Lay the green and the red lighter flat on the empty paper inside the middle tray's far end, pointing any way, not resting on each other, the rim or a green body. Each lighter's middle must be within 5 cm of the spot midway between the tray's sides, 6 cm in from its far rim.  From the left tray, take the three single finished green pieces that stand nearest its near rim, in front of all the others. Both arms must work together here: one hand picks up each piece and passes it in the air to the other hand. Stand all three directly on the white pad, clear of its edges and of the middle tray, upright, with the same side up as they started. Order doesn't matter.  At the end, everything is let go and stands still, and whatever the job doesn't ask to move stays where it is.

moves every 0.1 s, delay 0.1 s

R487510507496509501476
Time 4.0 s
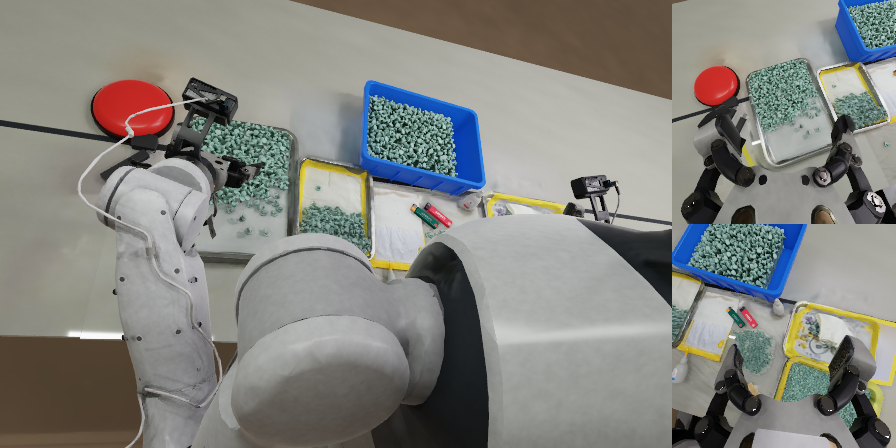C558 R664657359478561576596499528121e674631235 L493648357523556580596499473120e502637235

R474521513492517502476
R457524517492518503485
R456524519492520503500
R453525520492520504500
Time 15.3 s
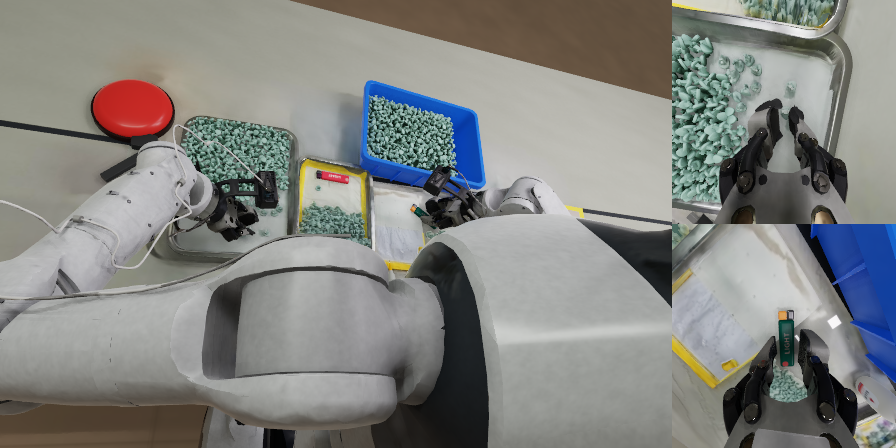C558 R616698371459587528556500583026e675640282 L511697346560579513520500402009e456611269

R500500500500500500488 L500500499500500500495
R500500500500500500489 L500500499500500500495
R500500500500500500494 L500500499500500500504
R500500500500500500494
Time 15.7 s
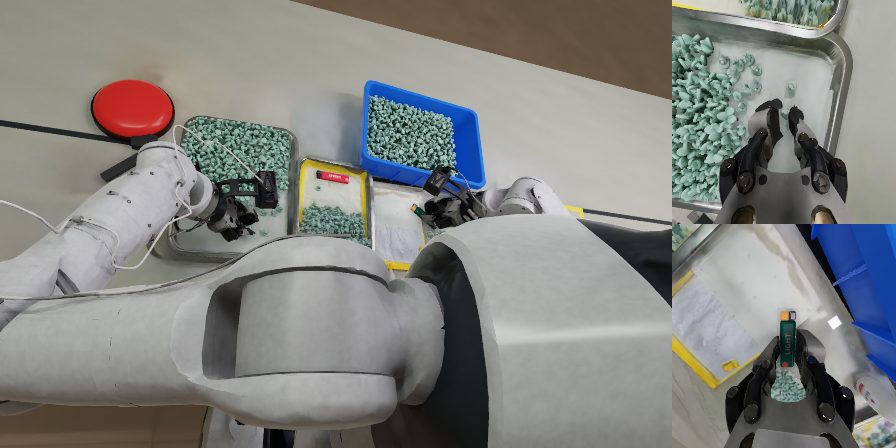C558 R616698371459587529556500583020e675640282 L511697345560579513520500402009e455611269

R500490500500500500494 L500491500
R500480500500500500504 L500482500
R496470501 L504473501
R494466503 L508469500e487473506
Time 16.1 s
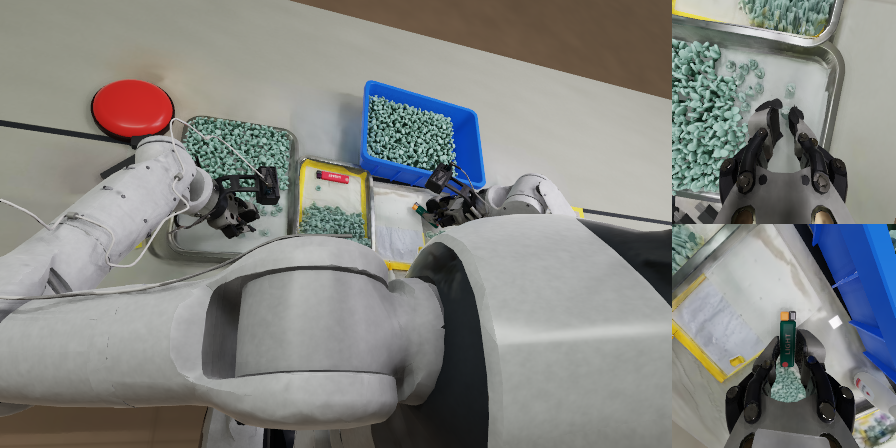C558 R615693370459587528557501582020e675639282 L512691345560579512520500402009e453607269

R495477503 L506480500e491479507
R499491503 L500495499
R501498501
R501499501
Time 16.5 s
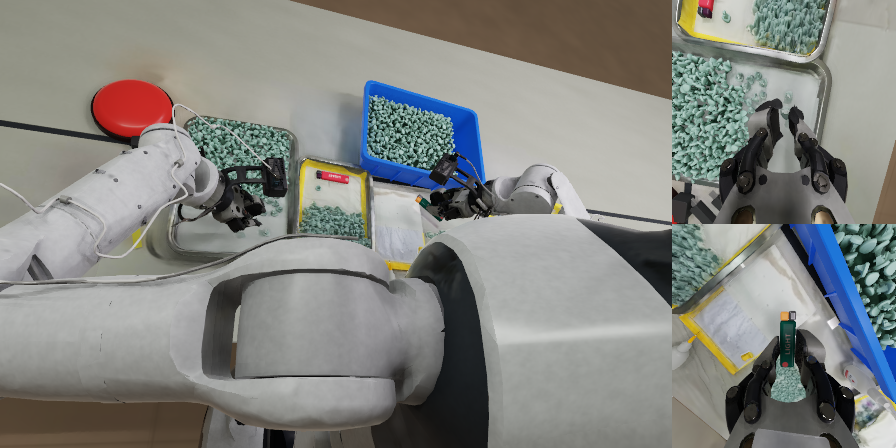C558 R613687370459587528556500583020e674639284 L513686345560579513520500402009e451602270

R501499501
R501498501
R501498501
R501499501
R501499501
R501498501
R501498501
R501499501
R501499501
R482498504500495500500
R463497507500491500500
R447496510500488500500
R444496511500487500500
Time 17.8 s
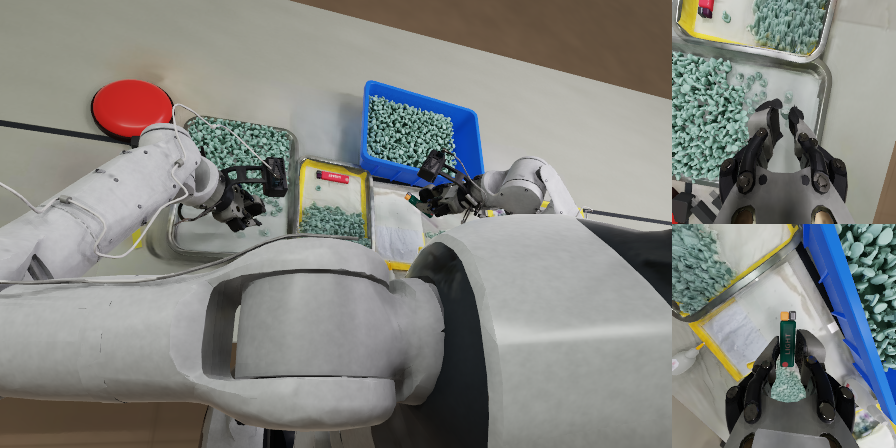C558 R601687372456587523547500588020e669640291 L513686345560579513520500402009e451602270

R442496511501486500500e473496538
R444496511501486500500e473493538
R444496511501486500500
R443496512500487500500
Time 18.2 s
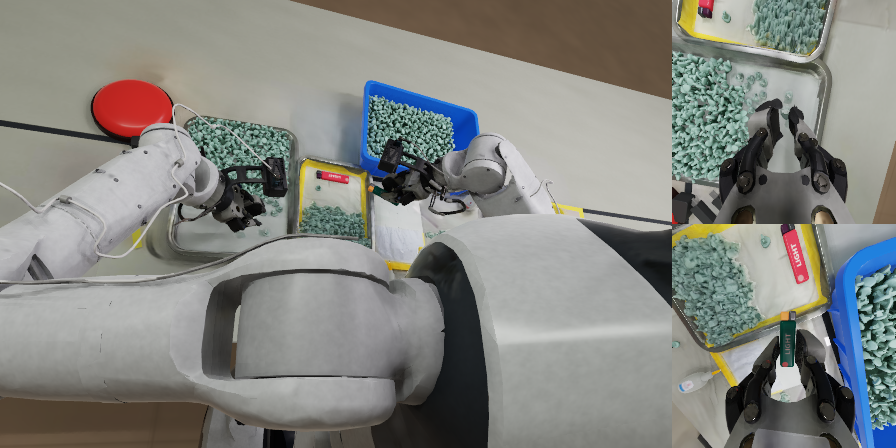C558 R578686375452587514529500596020e656639304 L513686345560579513520500402009e451602270

R452507510500488500500
R462518508501490500500
R481524503500495500500
R492522501
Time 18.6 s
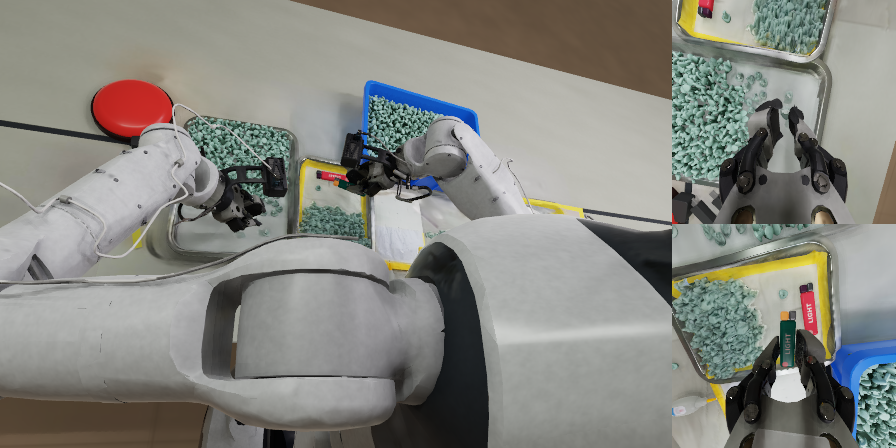C558 R562692377450586508516500599020e644637312 L513686345560579513520500402009e451602270

R500518501e500497504
R500513500e502497504
R502506501
R502502501
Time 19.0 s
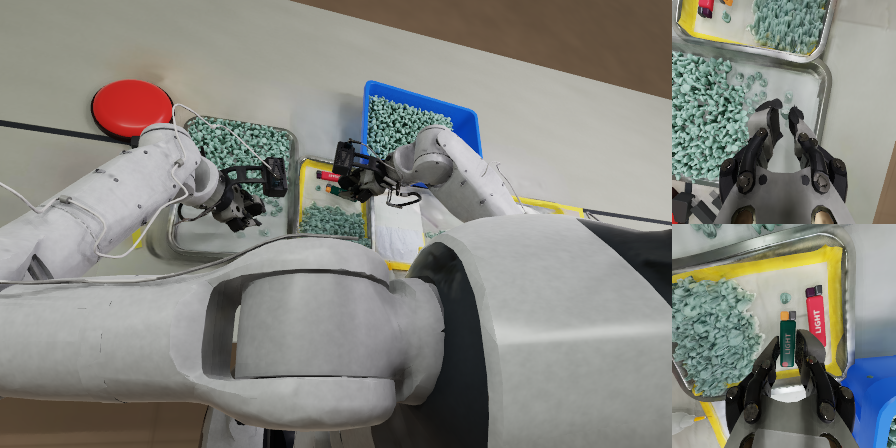C558 R561698377450586508516500599020e643636312 L513686345560579513520500402009e451602270

R502501501
R502501501
R502501501
R502501501
R502501501
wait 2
R501500500500500499514 L519498500500501498507
R501500500500500499513 L539496500500503495500
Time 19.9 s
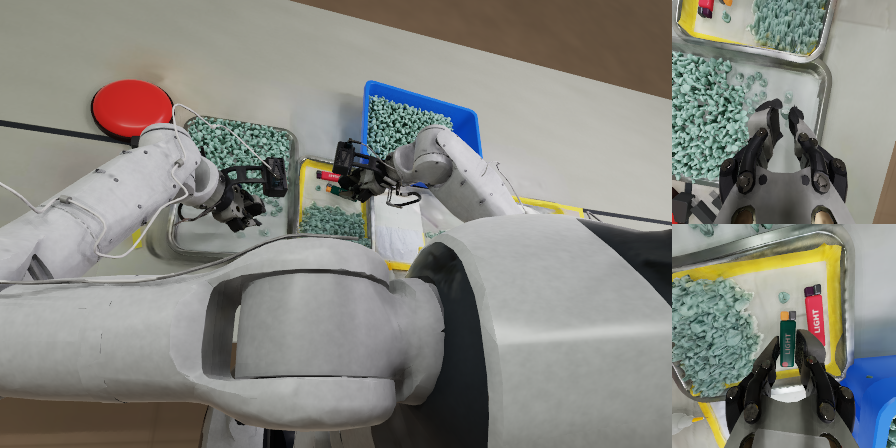C558 R562698378451587508516500599023e643636313 L515686345560579512520500402009e452604271

R500485497500500500508 L555493499500504492500
R500469495 L557493500501504492500e512519514
R509460487502498513500 L559493500501504492500e514519516
R522461479503496523500 L558494499501504493500
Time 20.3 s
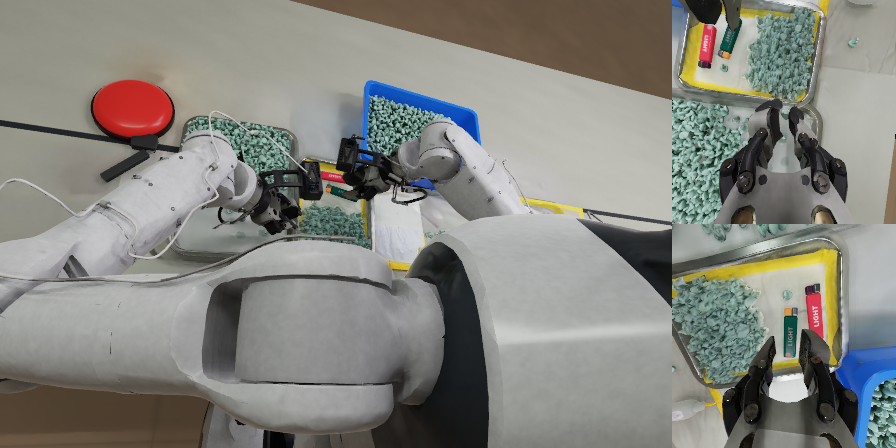C558 R562687375444583508513500599032e650636309 L537684346569572509514499401009e457612275

R541481472502496525495 L559495499501504492500
R545493468502496526495e563497456 L559496499501504492500
R550502466501496525494e557490457 L558498500500503493500
R550503466502495524495 L557498500500503493500e526519519
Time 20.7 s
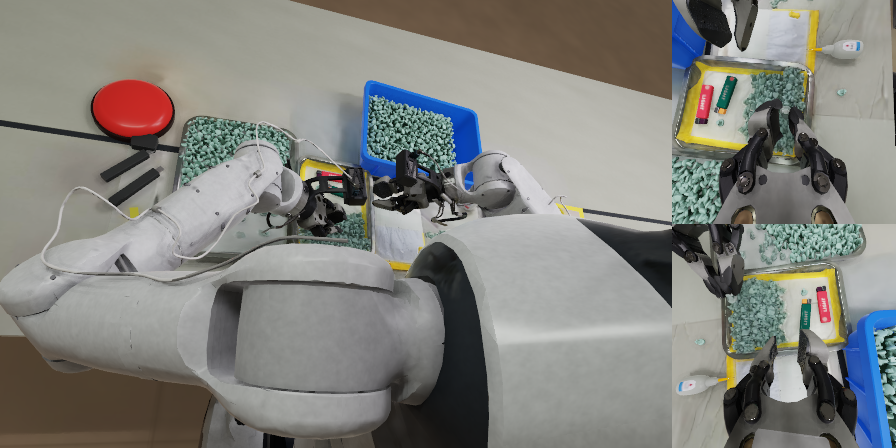C558 R580681363417555504506501600027e672636296 L561683346576564506509499400009e467622282

R549503466501496524500 L557499500501504492500e527517520
R550503465501496525500e535476484 L556501499501504492500
R543509464501495524500e524481493 L553502499500503493500
R537514462501495523500e513488499 L548501499500503494500
